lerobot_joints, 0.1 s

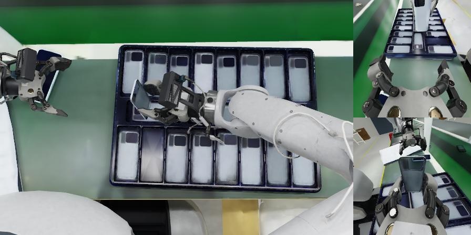R joints 7 -29 -49 -102 -34 -26 -38, 337 -101 181, 17 97 -19, 97 -19 -13, 52. L joints 23 -38 4 -86 53 -41 26, 370 81 157, 0 -94 -34, -100 0 1, 119. Camera 151 -196 900, 19 3 -98, 0 -100 -3
{"right_j1.pos": 6.9, "right_j2.pos": -29.3, "right_j3.pos": -48.6, "right_j4.pos": -101.6, "right_j5.pos": -33.5, "right_j6.pos": -25.6, "right_j7.pos": -37.6, "right_grip.pos": 43, "left_j1.pos": 23.3, "left_j2.pos": -37.7, "left_j3.pos": 4.3, "left_j4.pos": -85.6, "left_j5.pos": 53.1, "left_j6.pos": -41.4, "left_j7.pos": 26.2, "left_grip.pos": 99}

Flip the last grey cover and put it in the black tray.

{"right_j1.pos": 8.8, "right_j2.pos": -25.2, "right_j3.pos": -50.5, "right_j4.pos": -108.2, "right_j5.pos": -29.4, "right_j6.pos": -22.4, "right_j7.pos": -29.9, "right_grip.pos": 34, "left_j1.pos": 20.1, "left_j2.pos": -32.8, "left_j3.pos": 4.7, "left_j4.pos": -88.6, "left_j5.pos": 51.9, "left_j6.pos": -44.3, "left_j7.pos": 19.8, "left_grip.pos": 100}
